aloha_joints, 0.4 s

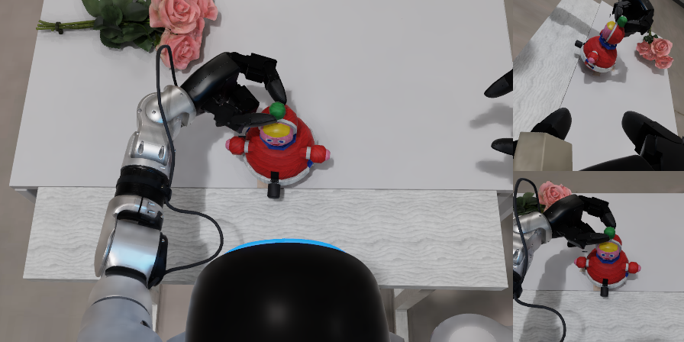R joints -80 -89 115 25 57 -52 -9, 299 -251 202, 13 83 -55, 89 14 43, 49, tips -12 47 129, -16 105 126, -48 36 55. L joints -52 16 -10 46 -9 -5 -41, 338 13 168, -50 -86 0, 86 -50 4, 18, tips 17 72 123, 17 96 127, 51 47 52. Camera -1 2 845, 35 5 -93, -1 -100 -6
[-0.915, 0.288, -0.170, 0.803, -0.157, -0.081, -0.714, 0.18, 0.017, 0.072, 0.123, 0.017, 0.096, 0.127, 0.051, 0.047, 0.052, -1.398, -1.550, 2.009, 0.429, 1.002, -0.910, -0.154, 0.51, -0.012, 0.047, 0.129, -0.016, 0.105, 0.126, -0.048, 0.036, 0.055]

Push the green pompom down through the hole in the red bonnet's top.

[-0.941, 0.297, -0.161, 0.874, -0.158, -0.124, -0.736, 0.34, 0.018, 0.068, 0.124, 0.018, 0.098, 0.128, 0.051, 0.047, 0.052, -1.398, -1.550, 2.009, 0.429, 1.002, -0.910, -0.154, 0.57, -0.012, 0.048, 0.129, -0.016, 0.104, 0.126, -0.048, 0.036, 0.055]
